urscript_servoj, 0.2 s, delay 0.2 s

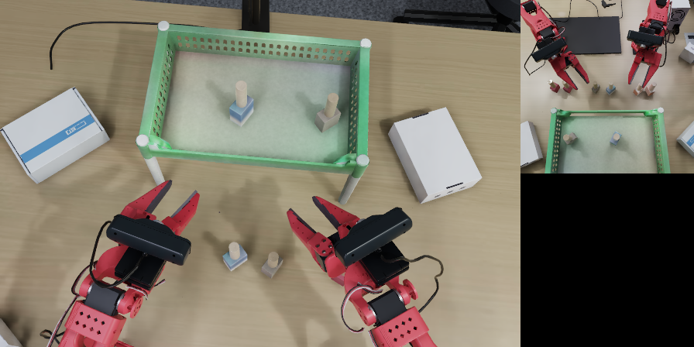R joints -32 -42 41 23 95, 215 -53 176, 79 48 -37, 54 -84 5, 31. L joints 19 -53 43 30 -92, 221 112 187, 89 -29 -35, 33 94 7, 32. Camera 4 7 831, 36 1 -93, 6 -100 2
servoj([-0.5630, -0.7248, 0.7108, 0.3950, 1.6556]) # right
rq_move(187) # right
servoj([0.3252, -0.9230, 0.7522, 0.5261, -1.6009]) # left
rq_move(185) # left

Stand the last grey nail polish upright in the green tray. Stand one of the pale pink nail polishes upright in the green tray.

servoj([-0.7418, -0.8351, 1.3983, -0.2459, 1.6412]) # right
rq_move(175) # right
servoj([0.2203, -1.6124, 1.3315, 0.7569, -1.6012]) # left
rq_move(184) # left
